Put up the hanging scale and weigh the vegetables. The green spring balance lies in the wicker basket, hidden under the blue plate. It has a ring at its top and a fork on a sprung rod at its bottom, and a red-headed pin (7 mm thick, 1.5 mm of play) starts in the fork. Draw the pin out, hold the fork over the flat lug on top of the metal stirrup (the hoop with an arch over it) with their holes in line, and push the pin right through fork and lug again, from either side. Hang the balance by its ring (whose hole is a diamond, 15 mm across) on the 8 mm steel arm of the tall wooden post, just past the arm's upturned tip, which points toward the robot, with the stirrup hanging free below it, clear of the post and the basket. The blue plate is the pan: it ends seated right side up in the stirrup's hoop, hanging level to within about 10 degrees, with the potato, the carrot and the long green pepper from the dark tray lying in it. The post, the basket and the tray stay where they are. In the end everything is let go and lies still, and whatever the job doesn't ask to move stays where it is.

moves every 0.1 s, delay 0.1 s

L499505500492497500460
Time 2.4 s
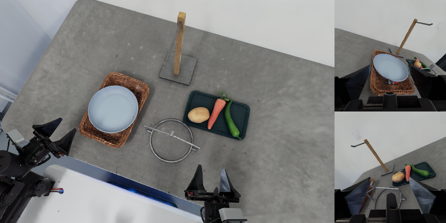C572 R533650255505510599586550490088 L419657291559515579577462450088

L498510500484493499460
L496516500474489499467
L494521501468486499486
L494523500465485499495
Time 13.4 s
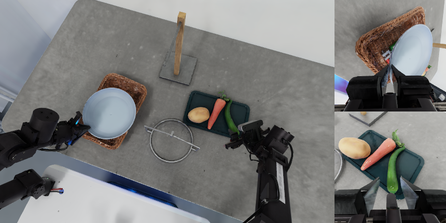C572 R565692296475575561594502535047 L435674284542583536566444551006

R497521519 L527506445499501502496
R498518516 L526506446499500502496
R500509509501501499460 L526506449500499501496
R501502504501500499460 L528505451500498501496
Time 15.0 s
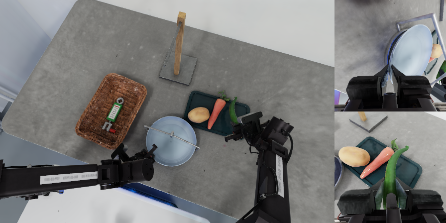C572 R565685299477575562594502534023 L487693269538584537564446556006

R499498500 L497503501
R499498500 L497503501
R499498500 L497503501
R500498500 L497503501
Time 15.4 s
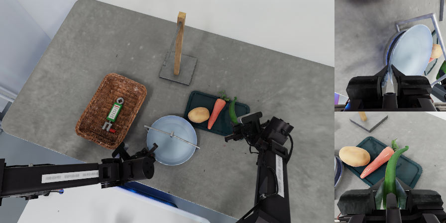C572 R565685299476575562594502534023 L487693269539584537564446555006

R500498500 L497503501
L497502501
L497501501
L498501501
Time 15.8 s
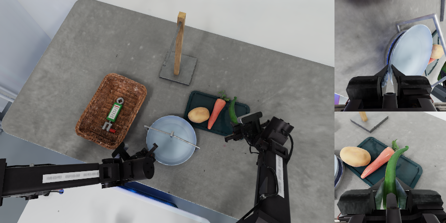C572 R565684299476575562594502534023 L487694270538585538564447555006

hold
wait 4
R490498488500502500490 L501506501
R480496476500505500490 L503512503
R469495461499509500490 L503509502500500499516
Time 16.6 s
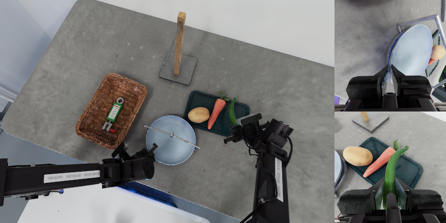C572 R561683294477574563594501533023 L487696270537585538565447555006

R463496453499512500490 L502502502500500499516
R460495449499514500490 L500501500499500500511
R461494449500515499490
R461494448500515500490 L492486496499502501500
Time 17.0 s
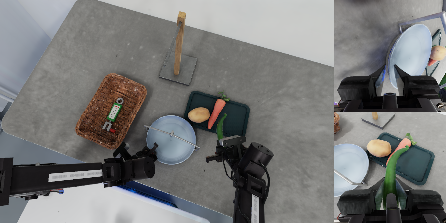C572 R545679275487574566598500520023 L487697270538584539564446555020

R462495447499516500490 L485470492499503502500
R461498447498517501490 L469466510497515508537
R460500447497517501490 L456472529496526516537
R453507464497520501490 L449478542496532520522
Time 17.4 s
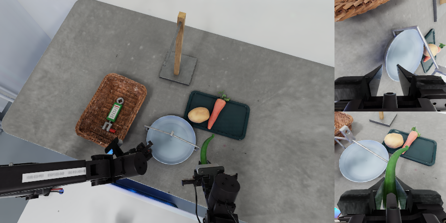C572 R523675254497573568600500505023 L475683279534589530578455543054

R449513481497523500490 L450481538496537521500
R455516507500524500490 L452487532495538520500
R459515526503522501490 L453492528495539520500
R474514543505516502490 L457502519495539520500
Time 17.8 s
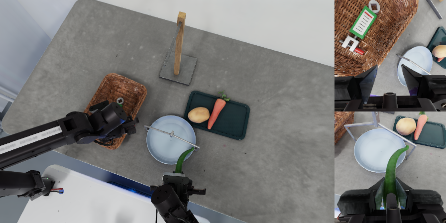C572 R504684256512577562599497484023 L458678294520597514598479506056

R487512550506510502490 L460508514495538520500
R498512552505506501490 L463515515494535518500
R501513552504502500490 L463518520495533517500
R502513541503500499490 L475519522497521510500
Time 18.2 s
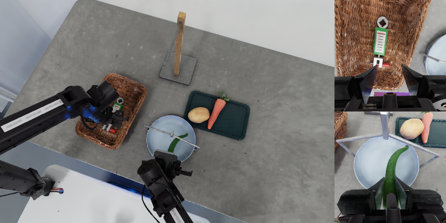C572 R502689272515576563597499477023 L446683301502600504595499470056

R503512530503500499490 L488518521498511504500
R504513520 L498510513499504500500
R506513515 L501503505
R504507509502500499514 L502499499
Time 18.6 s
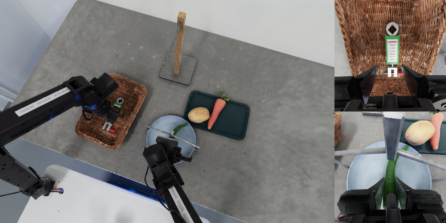C572 R503694281515575565598500478023 L442688306498600503592503461056

R503503503501500499513 L502499499
R504502500500501498509 L502499499
R503502500 L502500498
R504502499 L501500498
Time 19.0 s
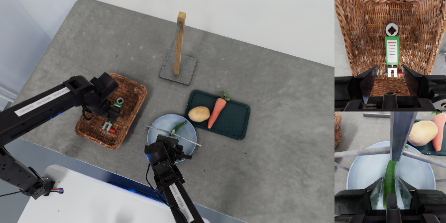C572 R503695282514575565598501478034 L443688306498600503592503461056

R504501499
R503501500
R502501500
hold
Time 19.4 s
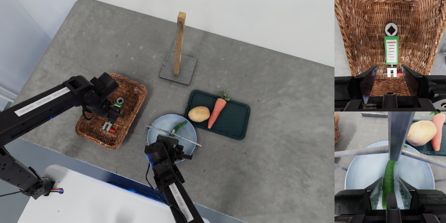C572 R504695282516575565597499477034 L443688306499600503592502461056

hold
hold
R498486490
R496473480
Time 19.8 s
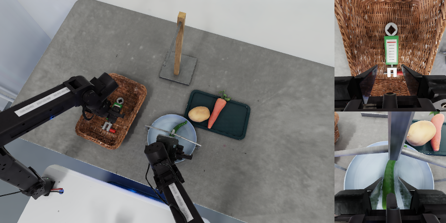C572 R503692280516574565598499478034 L443688306499600503592502461056

R503453477500501501540
R511441478499503500540
R523434488499504500538
R531438494498504499519
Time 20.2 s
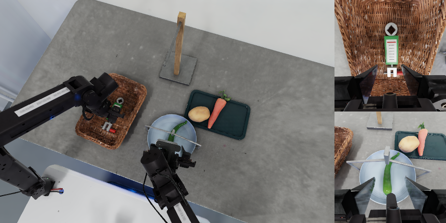C572 R508668275517573566597500474083 L443688306499600503592502461056

R534449502498513499508
R531459506497520500500
R528478511497529500500
R524492513498534500500
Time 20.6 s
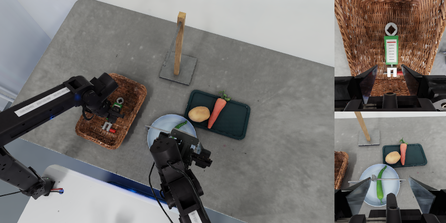C572 R518654279532574560588499453087 L443688306499600503592502461056

R521504516499537500500
R520507518501538500500
R515524527501536500500
R510539535501533500500
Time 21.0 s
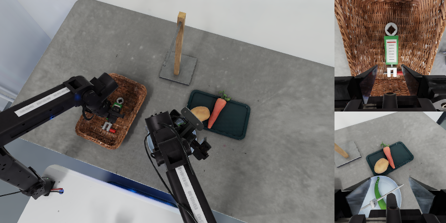C572 R524658289555574539559498419087 L443688306499600503592502461056

R506549538500530500500
R505549538501528500500
R505537528501521500500
R505526517500515499500
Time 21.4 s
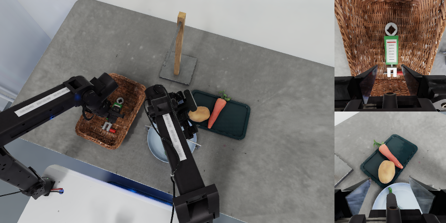C572 R525678305564574519529499404087 L443688306499600503592502461056

R504510506499508499500
R503503499498504499500
R503499496
R503500497
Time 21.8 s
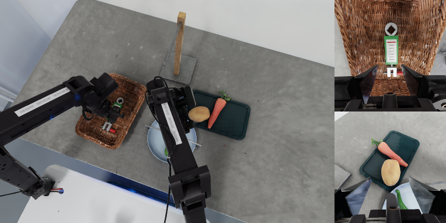C572 R525680307566574515522500403087 L443688306499600503592502461056

R503501496
R503502497
R502501498
hold
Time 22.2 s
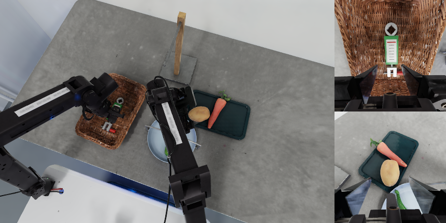C572 R525680307566574514522499402087 L443688306499600503592502461056

hold
hold
hold
R506510502500495500500
R512521504500489500500
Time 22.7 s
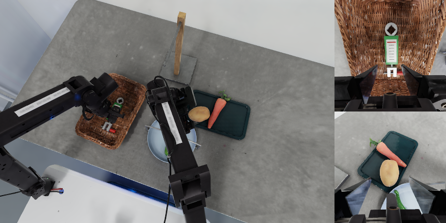C572 R526682306566574514523498403087 L443688306499600503592502461056

R514526508501488500500
R515524512502490500500
R513519511502494501500
R510515509502497501500
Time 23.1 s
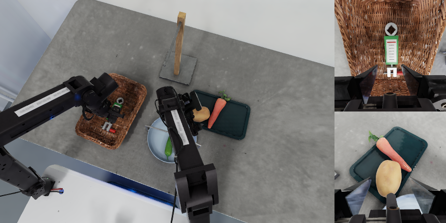C572 R533692308565573521533497406087 L443688306499600503592502461056

R504508506501498501460
R500505502500498501460
R498504500500498501470
R498503500500499501484
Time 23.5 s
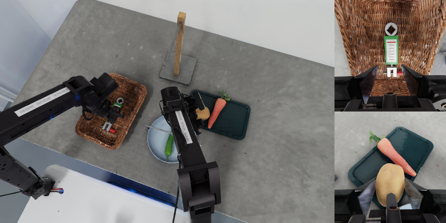C572 R534693310565573522534499406058 L443688306499600503592502461056

R498503499500499501485
R498503499500499501486
R498502500499499501486
R496486499
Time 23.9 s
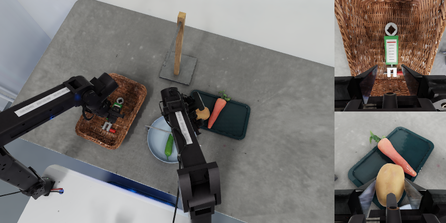C572 R534693310565573523535499406058 L443688306499600503592502461056

R493470498
R494462498
R496461499
R499476499
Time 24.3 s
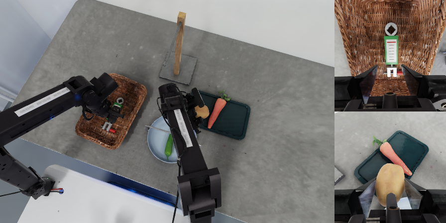C572 R532683309563574522536498407058 L443688306499600503592502461056

R500488499
R500494500
R500494502
R501494502
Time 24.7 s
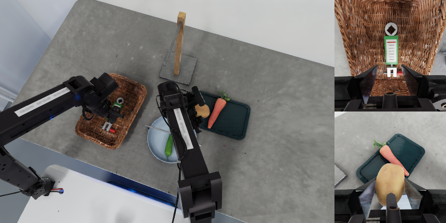C572 R532682308563575521536497407058 L443688306499600503592502461056

R501494502
R501494502
R501495502
R501496501
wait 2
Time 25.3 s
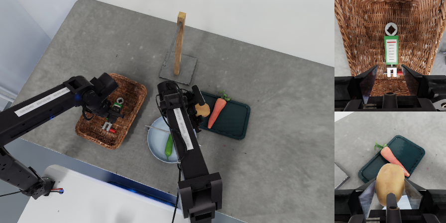C572 R532681309564574522535498407058 L443688306499600503592502461056

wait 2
R498490488501492500490
R496479475502483499490
R492466464503472498490
R490462459503465498490
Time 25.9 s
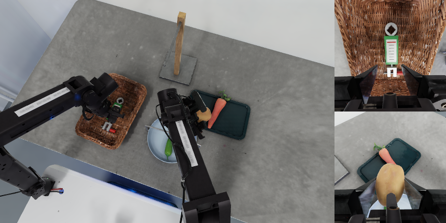C572 R531672299560572535551499414058 L443688306499600503592502461056

R480467452502467498490
R471473449502472498490
R458494447499487500490
R452509448498501501490
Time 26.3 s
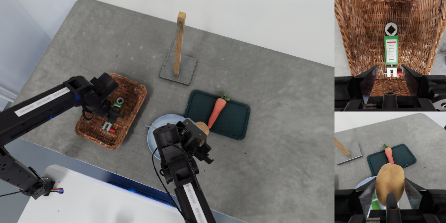C572 R518660277545569556577501436058 L443688306499600503592502461056

R451527458498496500490
R454534469501487499490
R458535491503477499490
R462533508504471499490
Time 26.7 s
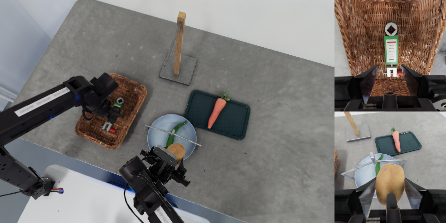C572 R502672266538569562586498450058 L443688306499600503592502461056

R469531524503476500490
R471530533502483501490
R477529537501491501490
R483527537501496501490
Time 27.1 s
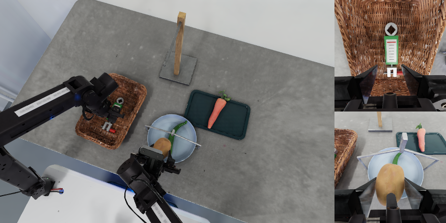C572 R493685278525567570595497469058 L443688306499600503592502461056

R489520530501497502490
R493514524501498503490
R497513518
R499514516
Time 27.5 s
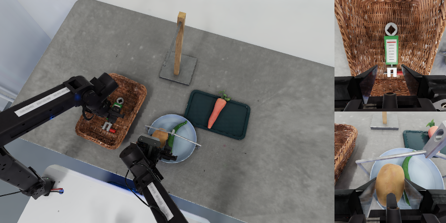C572 R493691286524567570595498469058 L443688306499600503592502461056

R499509510500498502514
R497503505501498502513
R496503502500498501509
R497503501
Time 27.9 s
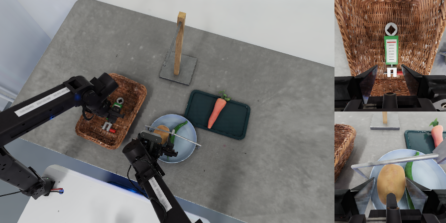C572 R493692288524566571595499469069 L443688306499600503592502461056

R497503500
R497503500
R497503500
R498502500
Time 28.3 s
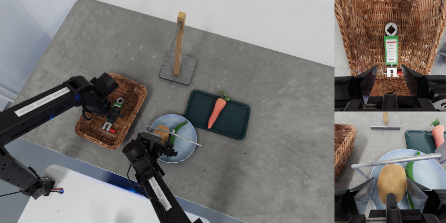C572 R492692288523566571595499470070 L443688306499600503592502461056

hold
hold
hold
hold
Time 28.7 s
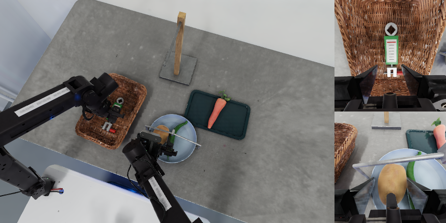C572 R492692288523566571596499471070 L443688306499600503592502461056

R497489489 L502512501500499500500
R494477479 L505524501500498500500
R506462469500501500479 L506529502
R522454465500503499479 L505526503
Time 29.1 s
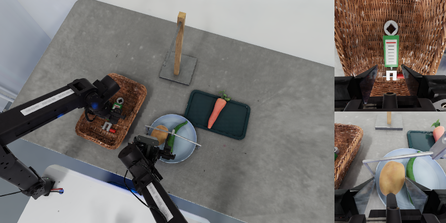C572 R490685281520567572596500473061 L443695305498600502592502462056

R546460472500505498488 L503514503501499499460
R561471479499505498500 L502506502501499499460
R569478488498505498500 L501501502501500499460
R567480494498503498500 L501501502500500500466
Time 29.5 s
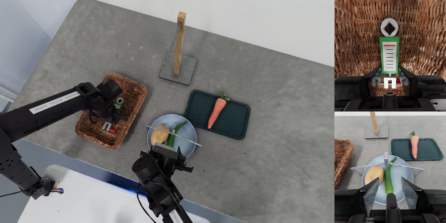C572 R511670274525566571594501466049 L444698306499600502593502462036

R563493509498503498500 L501501502500500500466
R559504523499503498500 L501501501500500500466
R546517539500503499500 L500487500506500497490
R537523550501503500500 L500472499511501495490
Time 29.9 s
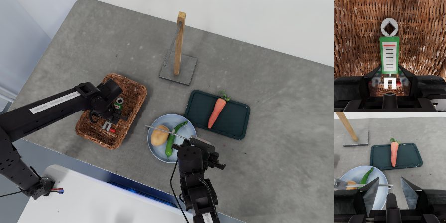C572 R534673281531568566591498459049 L444697305500600504593502462036

R530523554502503500500 L502454499521501491490
R529519555504503500500 L503447501528501487490
R522513542504502500500 L505451503531502486490
R516508530504502500500 L507457507533501485490
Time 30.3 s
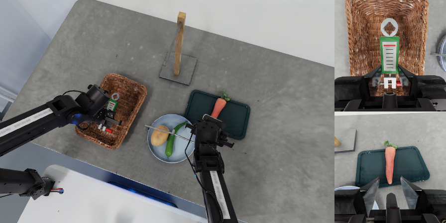C572 R545685300534569564589499454049 L445677304517591538591500459036

R508500517503501500500 L509460509534501485490
R503496508 L510458510535501484490
R501495504 L511456511535501483490
R501496503 L511455510536501483490
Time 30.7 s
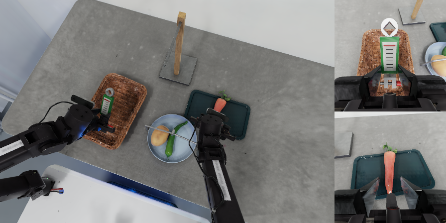C572 R546685302534568565589499454049 L448664305534563570590500456036

R501496502 L511453509536501483490
R501496502 L510450508536501482490
R501497502 L509450507535501482490
R501497502 L508450506534501483490
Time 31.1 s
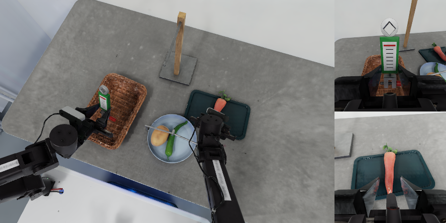C572 R547684303534568565589500454049 L451651306544523587589502454036

R500498501 L505458504527501486490
L503464502520500489490
L501476501511500493490
L500485500506500496490
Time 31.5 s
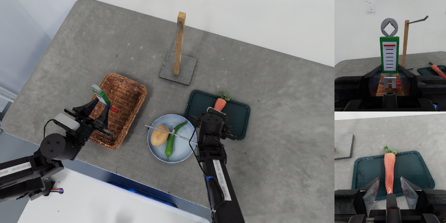C572 R547684303534568565589500454049 L452643307546501589589502454036

L499491500503500498490
L499493500
L499493500
L499493500
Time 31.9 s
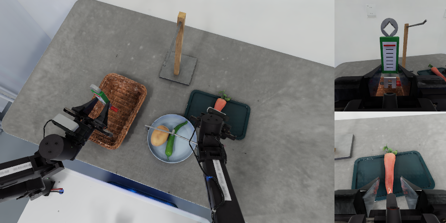C572 R547684303534568565589500454049 L452642307546500589589503454036

L500494500
L500496500
L500497500
hold
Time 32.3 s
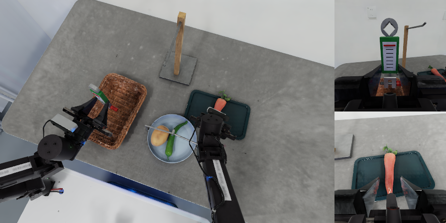C572 R547684303534568565589500454049 L452641307546498589589502454036

hold
hold
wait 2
R503510508
R506519515
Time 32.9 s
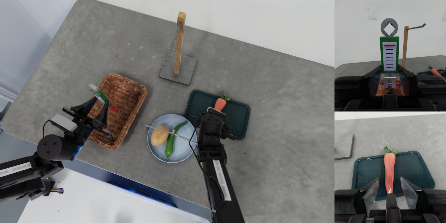C572 R547686305534567566589500454049 L452640307546498589589502454036

R509526520
R509525521
R509521519
R508517515
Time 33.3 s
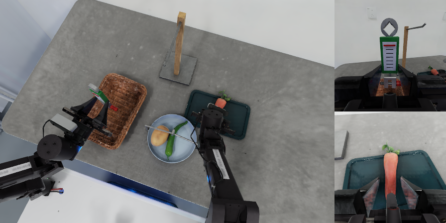C572 R550694311535568565589500453049 L452640307546498589589502454036

R504510509500500500460
R501505504500500500460
R501502501500500500474
R500502501500500500481
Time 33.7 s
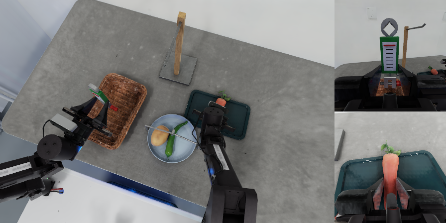C572 R551696313535567565589500453027 L452640307546498589589502454036

R500502501500500500482
R500502500500500500482
R499486498
R498470496
